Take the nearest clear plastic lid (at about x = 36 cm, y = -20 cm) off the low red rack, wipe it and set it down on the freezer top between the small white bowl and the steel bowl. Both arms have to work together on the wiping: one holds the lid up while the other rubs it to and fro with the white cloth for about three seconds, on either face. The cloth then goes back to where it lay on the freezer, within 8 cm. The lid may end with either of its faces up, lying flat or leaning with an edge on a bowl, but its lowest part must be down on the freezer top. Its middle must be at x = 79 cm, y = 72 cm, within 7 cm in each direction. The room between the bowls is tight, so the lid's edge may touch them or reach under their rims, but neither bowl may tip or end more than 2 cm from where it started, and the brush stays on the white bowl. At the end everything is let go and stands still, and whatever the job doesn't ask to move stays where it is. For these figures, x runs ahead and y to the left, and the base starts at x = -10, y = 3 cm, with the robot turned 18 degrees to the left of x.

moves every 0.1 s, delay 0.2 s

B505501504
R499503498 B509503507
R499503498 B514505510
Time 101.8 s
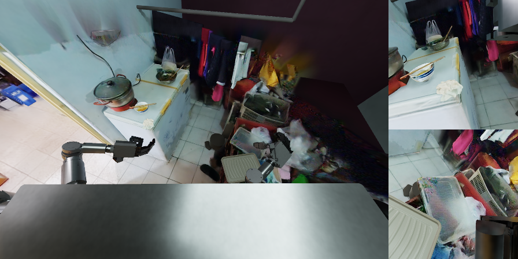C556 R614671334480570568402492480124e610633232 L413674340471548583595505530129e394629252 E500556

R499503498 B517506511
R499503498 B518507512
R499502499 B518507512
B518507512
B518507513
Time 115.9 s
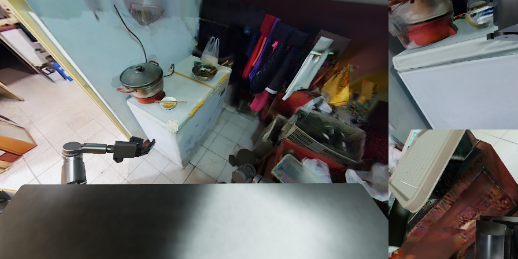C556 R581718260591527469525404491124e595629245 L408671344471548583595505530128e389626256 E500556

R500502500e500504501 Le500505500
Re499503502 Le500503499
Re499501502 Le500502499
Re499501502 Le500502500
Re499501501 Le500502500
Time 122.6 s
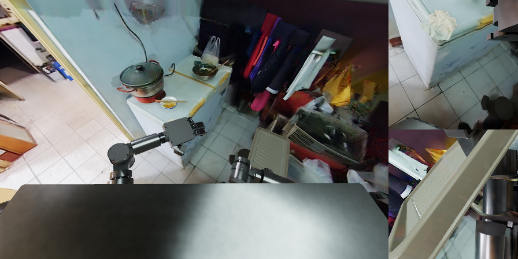C556 R601678304566500575496400504000e602627258 L490631324484598509558502582128e445612230 E500556

B520503511
B520503511
B520503511
B519503511
B519504511
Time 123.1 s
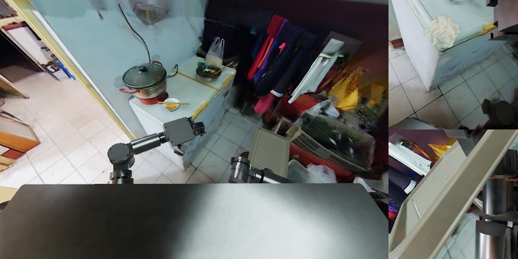C555 R602677306566500575496400504000e603626260 L491630326484598509558502582128e447611232 E500556

B519504511
B519504511
B520503512
B520503512
B520503511
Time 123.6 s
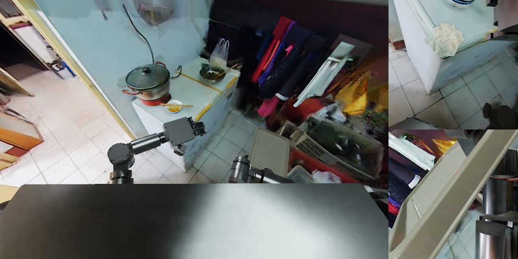C556 R601678302567500574496400504000e601627256 L490631324484598509558502581128e445612230 E500556

B519503511
B519503511
B519503511
B519503511
B519503511
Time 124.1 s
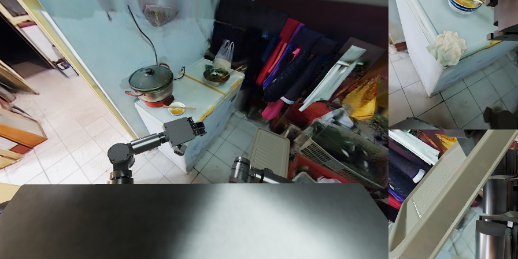C555 R602677305566500575496400504000e602626260 L490630326484598509558502582128e446611232 E500556

B520503511
B520503511
B520503511
B519503511
B519503511
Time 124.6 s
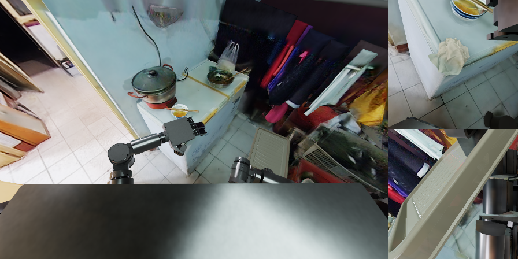C556 R600679304565500576496400504000e602628258 L489632323484598509557502582128e445613229 E500556

B519503511
B519503512
B520503512
B520503511
B520503511
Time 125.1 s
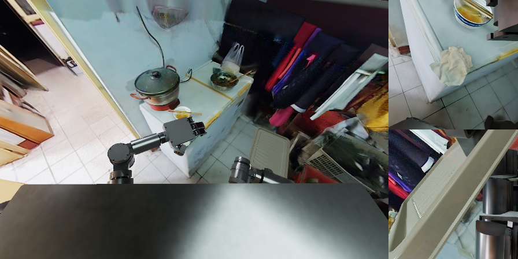C555 R601679302566500575496400504000e601628256 L489632323484598509558502582128e445613229 E500556

B519504511
B519504511
B519503511
B519503511
B520503511
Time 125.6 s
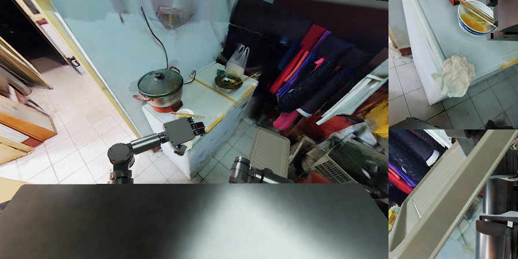C556 R597680300566500575496400504000e597630255 L485633322484598509558502581128e441615228 E500556

B520503511
B515502508
B510502506
B505501503
hold
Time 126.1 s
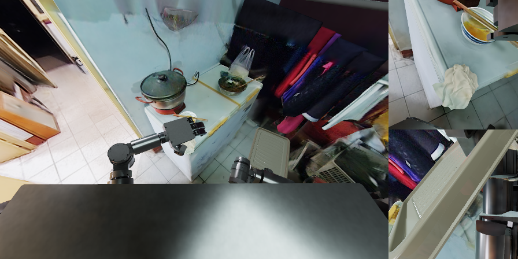C555 R601674304566500575496400504000e601623258 L489627326484598509558502581128e444608231 E500556

hold
hold
R499500501500499500500 L501505502500498500500
R499499502500498500500 L503508503500496500500
R499497504501495500500 L505516505501491499500e492504484
R499495506501493500500e498504489 L507522508501486499500e490504479
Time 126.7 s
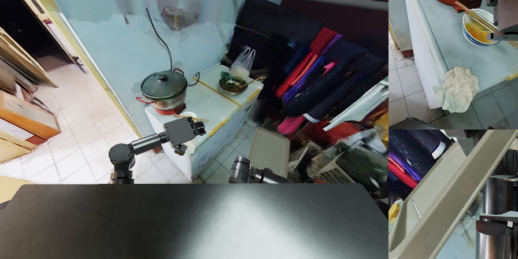C555 R600674304566500575496400504000e601623258 L489628326484598509556502583128e444608230 E500556

R499494507500492500500e497504486 L508525509501485499500
R499493506500493500500 L508527509501484499500
R499493506500492500500 L505529507500487498500
R498493507500491500500 L502529506500491498500e482513500
R499493508501492500500e500503488 L498529505500495499500
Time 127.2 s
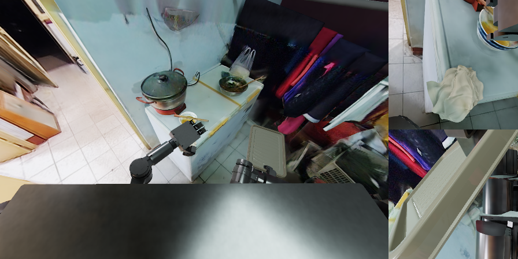C555 R599671307555500583496400503000e601624254 L493640331484598507534499594128e441609222 E500556

R499493507501492500500e498504485 L494528504
R499493506501492500500 L494526502
R499494507500491500500 L495522502
R499494506500492500500e501502491 L496518501
R499494506500493500500e498503488 L496515501
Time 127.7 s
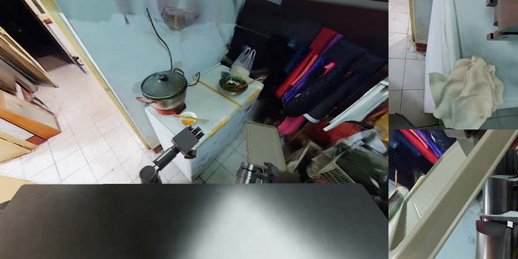C555 R598667311541500591496400502000e604625251 L492655333484599507528498596128e430615225 E500556

R499496504500496500500 L497510501
R499497503500497500500 L499506501
L500503500
Re496502492
Re495502492
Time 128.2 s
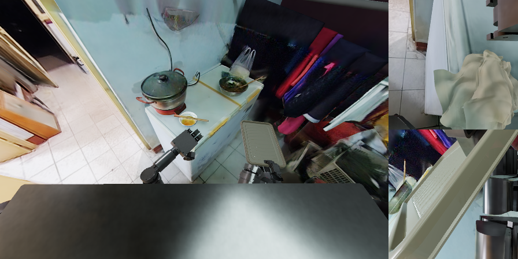C555 R598665313531501595496400502000e605625248 L490660333484599506528498596128e426618227 E500556

hold
hold
hold
hold
hold
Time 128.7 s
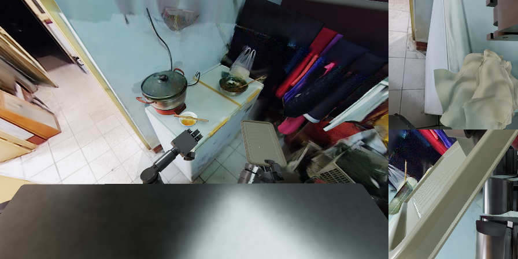C555 R599664313531500595495400502000e604626247 L490660333484599506528498596128e426618227 E500556

hold
L501500501500499500492
R500499500500498500500 L502500502500499500492
R499497501501496500500 L504499504499499501489
R498496502500496500500e493503486 L506498506498499501486
R498495502500495500500e490503484 L506497507499500501489
R498494502501495500500 L505498507500500501487
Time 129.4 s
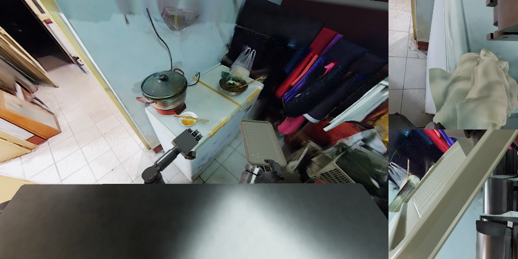C555 R598663314527500596495400501000e605626246 L491660334484599505527500596102e428617228 E500556

R498494502500495500500 L504499506501500500487
R498494502500495500500e497501490 L503500505502500499488
R498495502500495500500e494502486 L502500504502500499487
R498495501501495500500 L502501503502500498487
R498494502500495500500 L501502504503500498486
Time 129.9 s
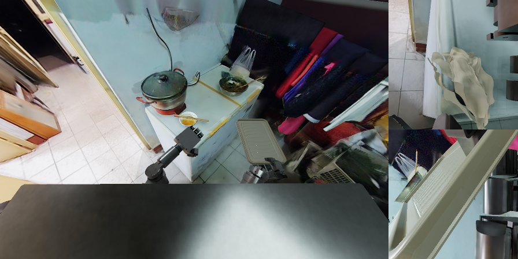C555 R597660315518500598494400501000e603626241 L494659338483598506527498596066e430616231 E500556

R498494502500495500500e497501491 L503503503502500498487
R498495502500494500500e494501487 L502504503503500498487
R498495502500495500500 L501504504504500498485
R498494502501495500500 L501504503503499498479
R498494502500495500500 L500504503503499498492
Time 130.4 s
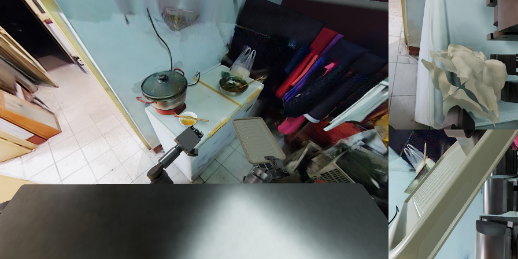C555 R596657316508500600495400500000e602626236 L495660340485598514527491596028e434614230 E500556

R498494502500495500500e492501487 L500502501501500499487
R498495502500494500500e489501483 L501499500500500499494
R498494502501495500500 L502492498
R498494502500495500500 L503484497
R496495501500493500500 L505475494
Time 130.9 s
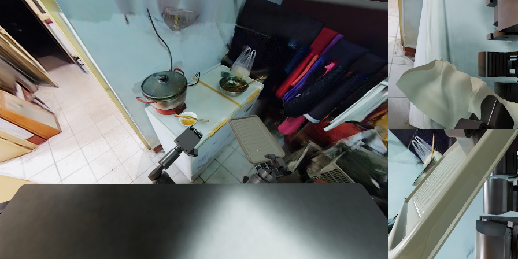C555 R594654317499500600495400500000e601626232 L494661341487598516526488596000e436613230 E500556

R493496499501491500500e496499483 L508466492
R488497496501488499500e497498475 L513462490500501502500
R484499492501486499500 L517460489
R482500490501483499500 L519466491503506503500
R480500489501482499500e515495476 L523478491502511502500
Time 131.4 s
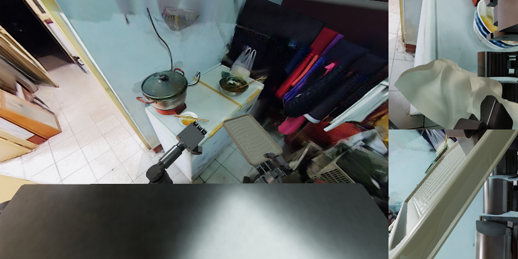C555 R590652317481499598494400498000e603626226 L500644336488598514527489596000e432615228 E500556

R480500489501482498500e511494474 L526489492500514501500
R480500489501482499500 L529496493500517501500
R480500490501482499500 L530497494500518501500
R480500489501482499500e516492483 L529497494500519501500
R481500490501482499500e512491480 L528498494501517501500
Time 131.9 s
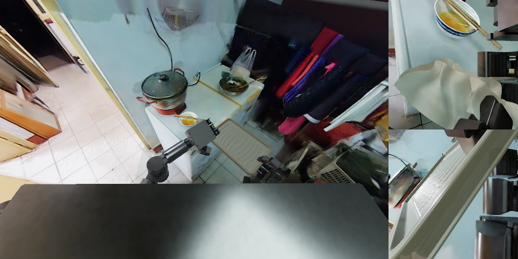C555 R579652311450498586493400494000e612623216 L514635332490598519549488586000e439611231 E500556

R481500490502484499500 L528501493500516501500
R486500492501488499500 L524505492500512501500
R491500496500491500500 L519510491500507501500
R495500498500496500500e490496482 L513511491500503500500
Re480497476 L507509493e495503501
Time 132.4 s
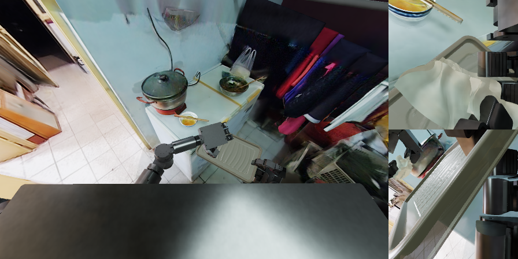C555 R570652307428498569493401490000e619619211 L528636328494598521571490569000e440610244 E500556

L503505496e495503502
L500502500
hold
hold
hold
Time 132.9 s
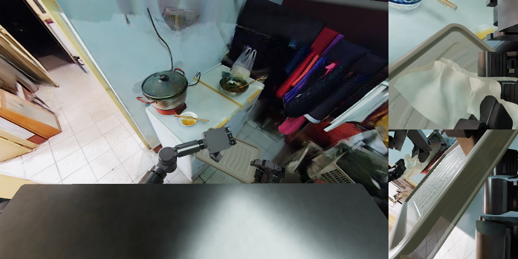C555 R569652306426498567493401490000e616618206 L531639325494598521573489568000e439610244 E500556

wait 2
L507509493497504497500
L514516486494508494500
Re490498488 L527516481494509494500
Re486497485 L538515479494508494500
L532506483496504496500
L524500488
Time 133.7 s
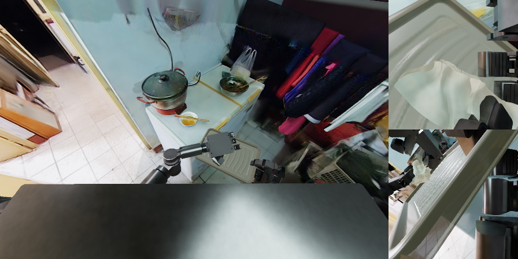C555 R569652306425499567492401490000e614618204 L540646319503599515579488561000e441609248 E500556

L503500498
R500501500501499501500e486495485 L485501507
R500501499e485495484 L471502516e478515508
L462501521e472517511
L467501519
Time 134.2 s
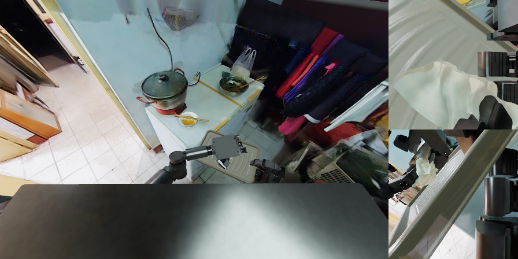C555 R569652306425497566494401489000e611617201 L543646317506599511580488559000e443607250 E500556

L477501513
Re488497490 L497501502
Re487497490 L514501492
L529500483
R501500500500500501500 L538500479
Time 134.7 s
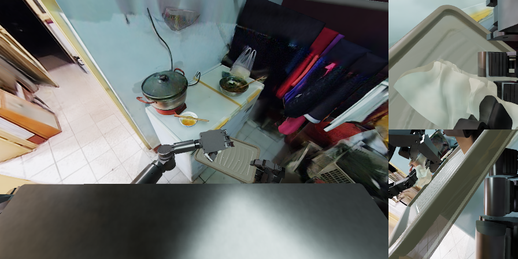C555 R569652306425497566494401489000e608616199 L533646323506599513579488559000e436611253 E500556

L532499483
Re490497493 L523498487
Re490497493 L503500498
L486500508
R500500501501500501500 L471501516
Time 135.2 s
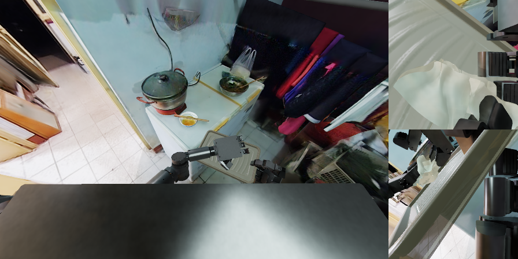C555 R569652306425497566495401489000e606615197 L547646315506599512580488559000e444606251 E500556

L462502521
L468502518
Re493498495 L477502512
Re493497494 L497501501
L514501493
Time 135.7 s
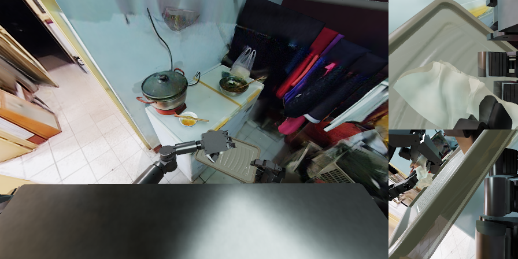C555 R569652306425496566495401488000e606615196 L532646323506599512580488559000e437611253 E500556

R500501500500500501500 L529500484
L538499479
L533498482
L524499486
R500500500501500501500 L503499498
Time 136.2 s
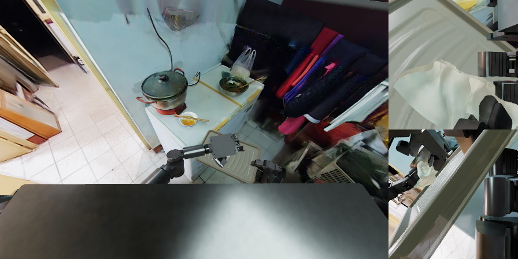C555 R569652306426495567496401488000e604614195 L544646317506599513580487559000e441608251 E500556

L485500508
Re495498496 L470501517e478514508
Re495498496 L461503521e472516510
L469502517
L477501513
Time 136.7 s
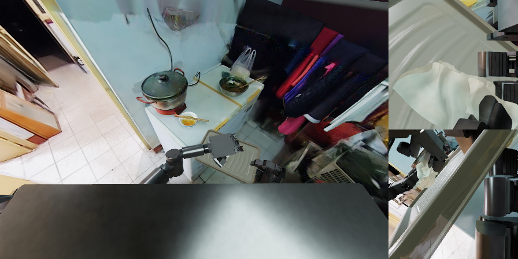C555 R569652306425494566497401488000e603614194 L539646319507599511580488559000e440609252 E500556

L497501502
R500501500500500501500 L514501492
L530500483
L538500479
L532498482
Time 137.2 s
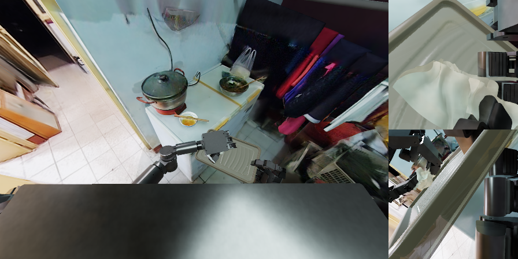C555 R570652306426494567497401487000e603614194 L536646322506599513580488559000e436611253 E500556

R500500500501500501500 L523498488
L503499498
L486498507
L474491515503496503500
L468484517506493506500
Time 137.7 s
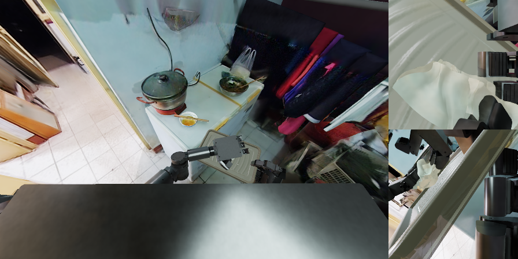C555 R569652306426493567498401487000e603613193 L546646316507599511580488559000e442607251 E500556

L470486520507492507500
L475491519507492507500
L487496511504495504500
L496500503
hold
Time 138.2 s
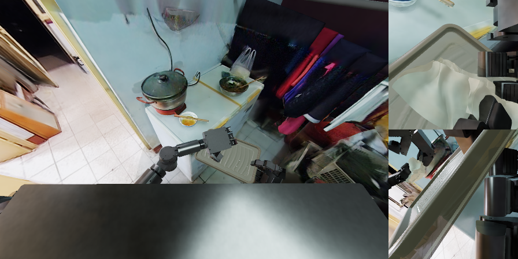C555 R569652306426492567498401487000e603613193 L532639325495598521573489568000e435612248 E500556

hold
hold
L499495501
L498490502
R502501503 L495484504
R504501506500501500500 L492480506
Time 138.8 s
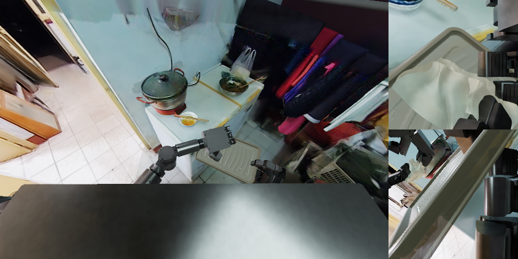C555 R569652306426492567498401487000e604614194 L531638326494598520572490568000e434613248 E500556

R513500517500503500500 L483487511501501500500
R520501527500504501500 L476496514
R526501536500505501500 L471504516499502499500
R529501541500506500500 L467510517
R530501543500507501500 L466511518
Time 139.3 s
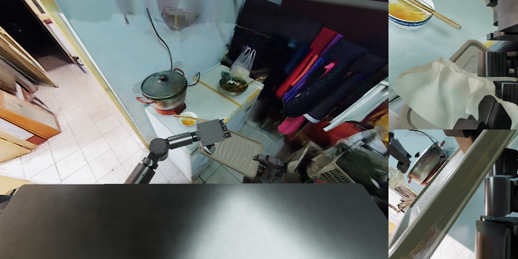C555 R576652315429491570499401486000e605617201 L523632330495598521573489567000e430614252 E500556

R530500544500507501500e515512544 L465512517500502500500
R530500542500506500500e518509543 L469516516
R530501542500506500500 L475518515499501499500e492501508
R523500542500506501500 L483525513e499500506
R515500543500505501500 L489532511
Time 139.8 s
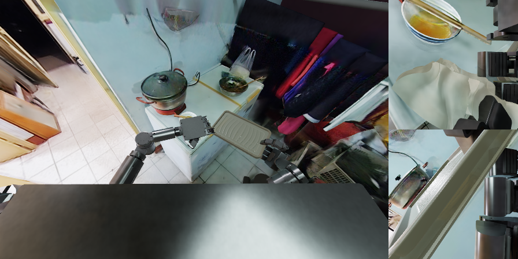C555 R592652338438490578498401486000e609624223 L505638340497598521575489565000e421617258 E500556

R499501542 L493532509
R483501543e492499545 L497532507
R473502541e488497545 L498526506
R468501541 L498519505
R465504539 L498513503499500501514
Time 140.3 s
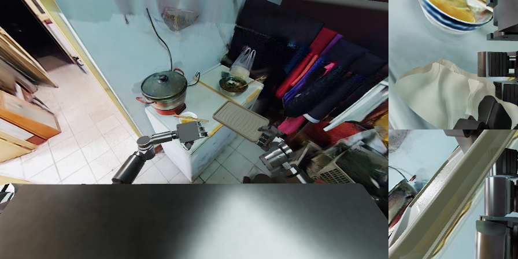C555 R593653361443490582498401487000e607624245 L500655345496598520575490565000e421616262 E500556

R464503539500500499500 L498508501498500502508
R462504538 L498503500497500504521
R462504536499500499500 L497499499496501505518
R469509529e482481536 L497497499496501505528
R474510524500500499500e487481530 L497496499497500504524
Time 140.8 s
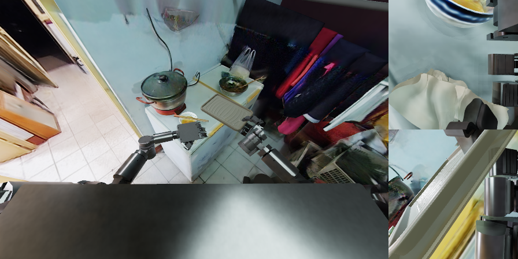C555 R574656381444492582497401488000e595619267 L500659346494598516576494565013e421614264 E500556

R483513516 L497497500499500503529
R490513509 L497498500499500502523
R495512505 L498494500499500502517
R498511501 L499490499500500501511
R499508501 L500481497501500500507
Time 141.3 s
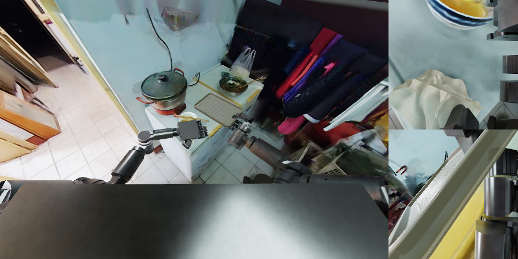C555 R564662391444493582496401489000e588611279 L499656346489599511576501565044e420614266 E500556

R500507500 L502475496
R500504500 L503471494
R500502500501500501500 L504467491
L502466490
L500466489e504501496
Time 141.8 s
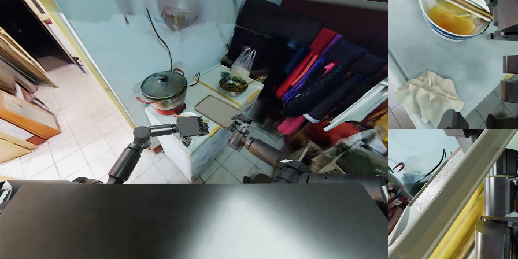C555 R564665391444492582496401488000e588611280 L499644343488599511576502565053e418615265 E500556

L491468490501500498540e500503494
L484471490501500496540
L483481493501500496540
L486489496501500497532
L493495498500500498517
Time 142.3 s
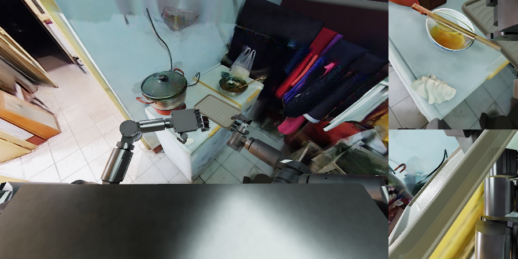C555 R563665391443492582497401488000e588611280 L495626338492599512576498565097e416616263 E500556

L498499500500500499505
hold
hold
hold
R501500500500500500514
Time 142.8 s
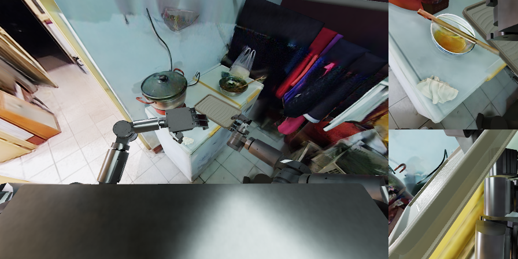C555 R563665391443492582497401488000e588611280 L492624337495599513576496565120e414617262 E500556

R501500499500500500511
R502500498499500500528
R503501497499500500523
R503500497500500500525
R503501497500500500517
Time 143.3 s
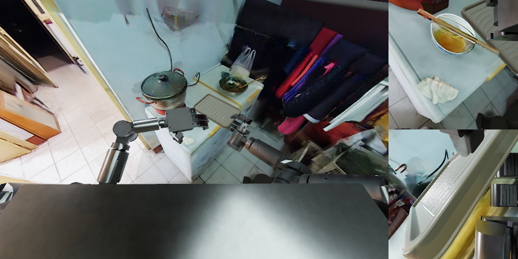C555 R563665391443491582497401487026e588611279 L492624337495599513576496565120e414617262 E500556

R505500496500500500509
R507500494
R515499486500500500506
R522498479500500500506
R525497477500500500508
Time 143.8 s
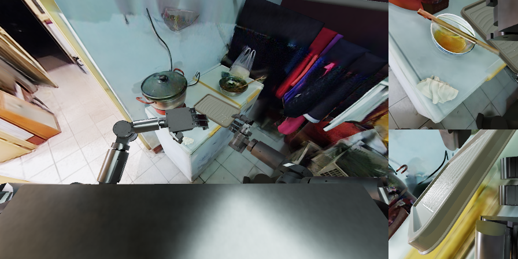C555 R566664388443491582497401487049e591614276 L492624337495599513576496565120e414617262 E500556

R526498476500500500506
R520499481500500500505
R515499486
R508500493
R503501498
